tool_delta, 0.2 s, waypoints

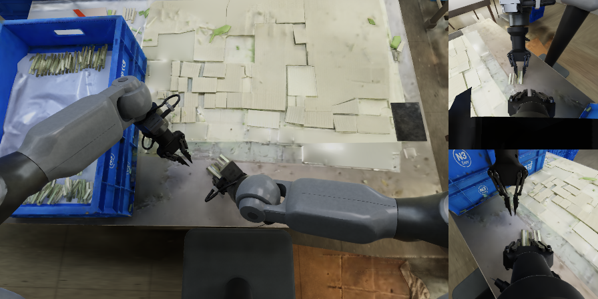R -64 829 164, -37 87 34, 68 1 73, 27. L -150 782 189, 37 87 -34, -67 0 -74, 13. Camera 848, -5 96 28, 100 5 0

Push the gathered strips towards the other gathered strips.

R497503505499500499495 L500500500500500500499
